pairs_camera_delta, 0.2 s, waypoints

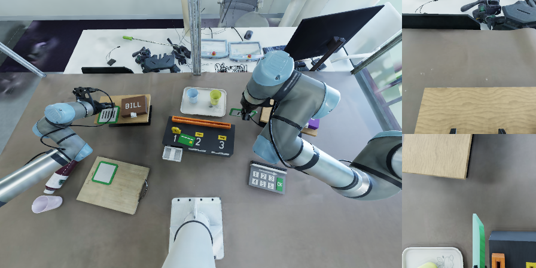R 194 -105 605, 9 14 99, -17 98 -13, 6. L -555 -179 805, -2 -33 94, 100 -4 0, 49. Camera 802, -1 -35 -94

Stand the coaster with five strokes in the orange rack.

R: position x=-91 y=-3 z=+1 rotation rx=-12.9 ry=-5.0 rz=-0.1 grip=-6 | L: position x=+1 y=+24 z=-8 rotation rx=-0.1 ry=-0.1 rz=+0.0 grip=+1
